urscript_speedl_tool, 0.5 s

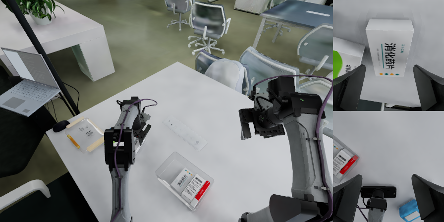R 325 528 382, -3 90 44, 100 0 7, 83. L -181 784 539, -1 100 6, 91 4 -41, 79. Camera 837, -1 72 70, 100 1 0

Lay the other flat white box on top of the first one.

speedl(in_tool([0.000, 0.000, 0.000, 0.00, 0.00, 0.00]), a=5) # right
rq_move(10) # right
speedl(in_tool([0.003, -0.001, 0.028, -0.01, -0.03, -0.01]), a=5) # left
rq_move(22) # left
